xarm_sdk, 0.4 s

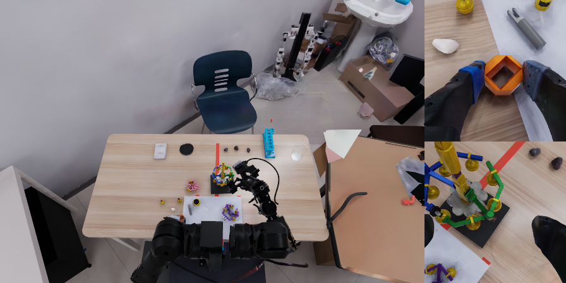R 341 -73 189, 63 43 -65, 60 -80 5, 80. L 182 188 19, 83 -25 -50, -28 -96 0, 32. Camera -139 9 1249, 53 2 -85, 1 -100 -2
right.set_servo_cartesian([340.7, -73.3, 189.1, 175.9, -49.3, 39.8])
right.set_gripper_position(747)
left.set_servo_cartesian([182.0, 188.0, 19.3, 179.5, -60.0, -16.0])
left.set_gripper_position(297)

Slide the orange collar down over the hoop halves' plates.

right.set_servo_cartesian([332.6, -78.5, 192.4, 163.2, -54.4, 56.8])
right.set_gripper_position(754)
left.set_servo_cartesian([182.4, 189.7, 45.0, 179.8, -59.4, -15.8])
left.set_gripper_position(0)
